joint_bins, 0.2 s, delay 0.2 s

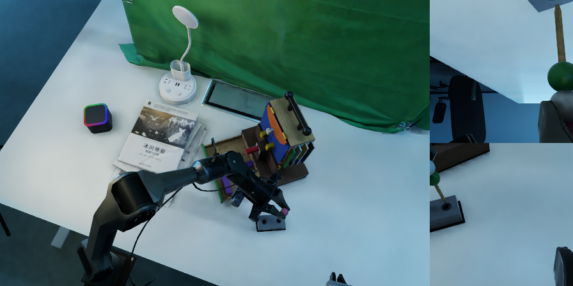R joints 9 16 -17 -4 41 5, 165 -280 162, 80 8 -60, 10 -100 0, 12. L joints -41 118 -85 -64 50 -77, 291 -117 122, -15 -80 -58, 98 -18 0, 20. Camera 31 -19 1020, 39 15 -91, 35 -94 0

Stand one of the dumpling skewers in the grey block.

128 128 128 128 128 128 29 128 128 128 128 128 129 33
